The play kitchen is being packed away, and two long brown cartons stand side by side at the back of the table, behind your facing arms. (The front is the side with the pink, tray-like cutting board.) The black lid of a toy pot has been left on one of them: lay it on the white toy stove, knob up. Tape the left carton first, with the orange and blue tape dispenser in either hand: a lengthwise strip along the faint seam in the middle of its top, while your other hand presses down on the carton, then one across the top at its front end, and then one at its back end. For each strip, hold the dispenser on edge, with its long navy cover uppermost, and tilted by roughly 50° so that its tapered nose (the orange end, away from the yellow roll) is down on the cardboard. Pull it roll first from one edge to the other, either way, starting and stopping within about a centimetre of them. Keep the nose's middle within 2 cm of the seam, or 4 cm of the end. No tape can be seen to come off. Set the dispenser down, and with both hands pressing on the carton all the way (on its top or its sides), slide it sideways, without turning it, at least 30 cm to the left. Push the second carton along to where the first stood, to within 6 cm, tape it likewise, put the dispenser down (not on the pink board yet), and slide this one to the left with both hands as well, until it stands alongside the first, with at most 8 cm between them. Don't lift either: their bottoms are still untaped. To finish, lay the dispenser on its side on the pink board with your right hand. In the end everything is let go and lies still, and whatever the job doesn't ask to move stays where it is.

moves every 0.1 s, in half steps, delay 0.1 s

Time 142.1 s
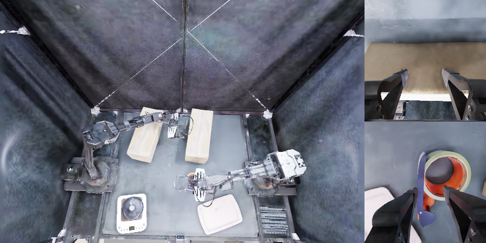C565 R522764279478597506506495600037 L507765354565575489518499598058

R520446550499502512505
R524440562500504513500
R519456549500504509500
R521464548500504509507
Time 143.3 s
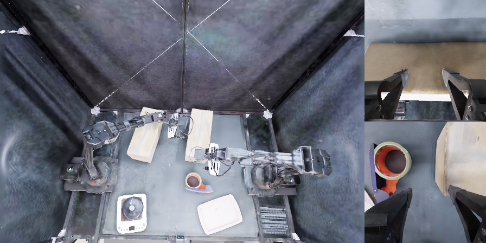C565 R535749309464593508511496599054 L507765354565575489518499598058

R525484559499504512506
R531484574499506512500
R523486556500506509500
R522490554498506510500
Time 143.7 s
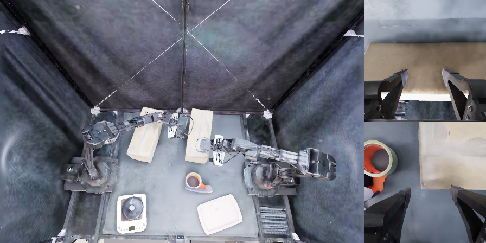C565 R540747320459591509513496599058 L507765354565575489518499598058

R524492557499502512500
R531492574498506513500
R523494556498506510500
R521500552498506510500
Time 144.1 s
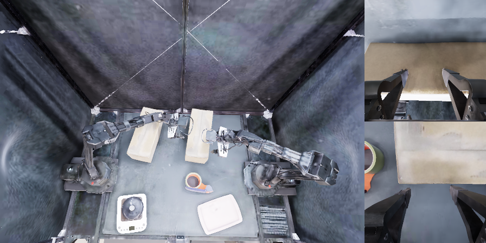C565 R545746330454588509514496599058 L507765354565575489518499598058

R523506556498504510500
R530508573498506513500
R521508557498506508500
R517526550496506509500
